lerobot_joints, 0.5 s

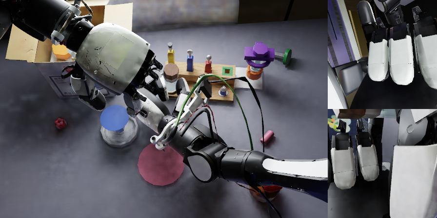R joints -38 -102 85 -154 -31 2, 563 34 49, 70 -17 -70, -30 -95 -7, 26, tips 40 97 68, 43 45 73, 22 73 5, 37 71 -9, 48 71 -25. L joints -2 -80 107 115 -97 -25, 414 114 202, -66 19 -73, -28 -96 0, 41, tips 44 -105 71, 44 -38 74, 22 -72 11, 34 -72 -3, 47 -70 -18. Camera 136 -7 712, 47 7 -88, 1 -100 -8
{"right_j1.pos": -37.9, "right_j2.pos": -101.9, "right_j3.pos": 85.3, "right_j4.pos": -154.1, "right_j5.pos": -30.8, "right_j6.pos": 1.8, "right_grip.pos": 28, "right_thumb_x.pos": 39.9, "right_thumb_y.pos": 96.7, "right_thumb_z.pos": 67.6, "right_index_x.pos": 43.0, "right_index_y.pos": 44.9, "right_index_z.pos": 72.6, "right_middle_x.pos": 22.1, "right_middle_y.pos": 73.5, "right_middle_z.pos": 4.7, "right_ring_x.pos": 36.7, "right_ring_y.pos": 71.4, "right_ring_z.pos": -9.1, "right_little_x.pos": 48.3, "right_little_y.pos": 70.5, "right_little_z.pos": -25.3, "left_j1.pos": -2.0, "left_j2.pos": -79.9, "left_j3.pos": 107.5, "left_j4.pos": 115.3, "left_j5.pos": -97.2, "left_j6.pos": -25.1, "left_grip.pos": 44, "left_thumb_x.pos": 44.1, "left_thumb_y.pos": -104.9, "left_thumb_z.pos": 71.4, "left_index_x.pos": 43.8, "left_index_y.pos": -38.3, "left_index_z.pos": 74.3, "left_middle_x.pos": 21.9, "left_middle_y.pos": -72.3, "left_middle_z.pos": 10.9, "left_ring_x.pos": 34.5, "left_ring_y.pos": -71.7, "left_ring_z.pos": -3.3, "left_little_x.pos": 47.1, "left_little_y.pos": -70.1, "left_little_z.pos": -18.2}

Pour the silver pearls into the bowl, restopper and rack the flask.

{"right_j1.pos": -38.6, "right_j2.pos": -101.3, "right_j3.pos": 84.4, "right_j4.pos": -153.8, "right_j5.pos": -31.3, "right_j6.pos": 1.5, "right_grip.pos": 19, "right_thumb_x.pos": 40.1, "right_thumb_y.pos": 96.9, "right_thumb_z.pos": 67.5, "right_index_x.pos": 43.0, "right_index_y.pos": 44.6, "right_index_z.pos": 72.7, "right_middle_x.pos": 22.1, "right_middle_y.pos": 73.5, "right_middle_z.pos": 4.7, "right_ring_x.pos": 36.7, "right_ring_y.pos": 71.4, "right_ring_z.pos": -9.1, "right_little_x.pos": 48.3, "right_little_y.pos": 70.5, "right_little_z.pos": -25.4, "left_j1.pos": -2.0, "left_j2.pos": -79.9, "left_j3.pos": 107.5, "left_j4.pos": 115.3, "left_j5.pos": -97.2, "left_j6.pos": -25.1, "left_grip.pos": 50, "left_thumb_x.pos": 44.1, "left_thumb_y.pos": -104.2, "left_thumb_z.pos": 71.2, "left_index_x.pos": 43.8, "left_index_y.pos": -38.4, "left_index_z.pos": 74.2, "left_middle_x.pos": 21.9, "left_middle_y.pos": -72.3, "left_middle_z.pos": 10.9, "left_ring_x.pos": 34.4, "left_ring_y.pos": -71.7, "left_ring_z.pos": -3.3, "left_little_x.pos": 47.0, "left_little_y.pos": -70.1, "left_little_z.pos": -18.2}
